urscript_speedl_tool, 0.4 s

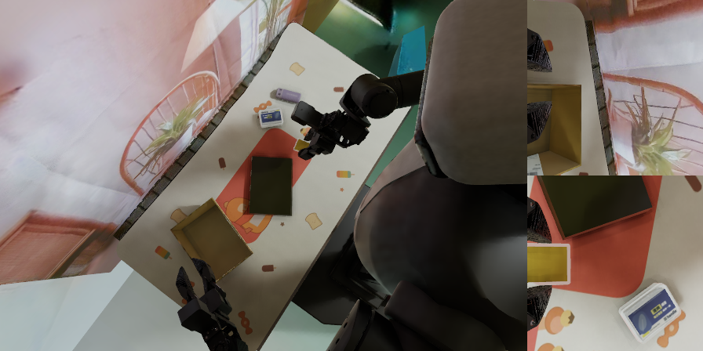R 128 964 331, -32 94 14, 40 0 92, 43. L -190 846 -33, -50 54 67, 79 -3 62, 29. Camera 1031, 0 97 24, 100 0 0

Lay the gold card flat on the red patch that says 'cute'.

speedl(in_tool([-0.069, 0.131, -0.016, -0.07, -0.01, 0.19]), a=5) # right
rq_move(171) # right
speedl(in_tool([0.000, 0.000, 0.000, 0.00, 0.00, 0.00]), a=5) # left
rq_move(171) # left
